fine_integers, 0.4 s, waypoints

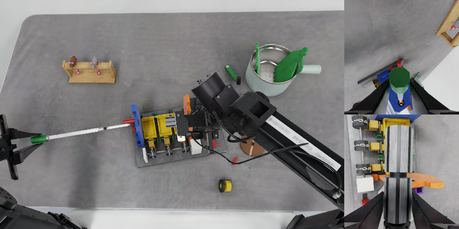R 285 -33 206, 31 34 -89, 92 12 37, 30. L 246 407 142, 49 -59 -65, 85 16 50, 20. Camera -1 2 866, 41 4 -91, 2 -100 -3
28489,-3300,20558,19330,23271,7356,2974,24626,40656,14152,16256,15917,-859,2022

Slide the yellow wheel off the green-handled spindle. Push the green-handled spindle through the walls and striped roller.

30634,2711,21384,17975,23451,7915,0,24628,40660,14129,16258,15911,-859,0
